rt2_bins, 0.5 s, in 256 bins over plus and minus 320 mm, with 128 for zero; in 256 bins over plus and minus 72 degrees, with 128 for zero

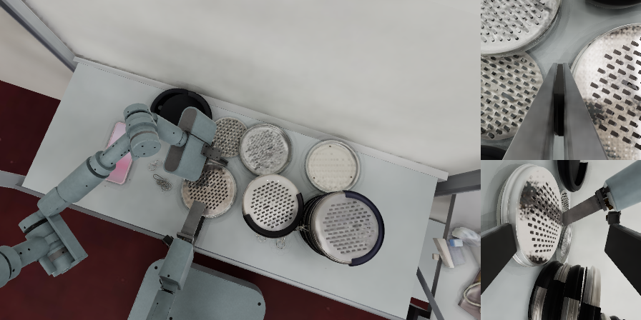R 348 61 69, 95 0 -32, 32 -1 95, 88. L 497 53 34, 2 -50 -87, -100 0 -2, 0. Camera 357 -43 914, 18 5 -98, 31 -95 0

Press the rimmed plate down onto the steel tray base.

0 125 128 128 128 127 128 0 131 128 128 128 128 128 255
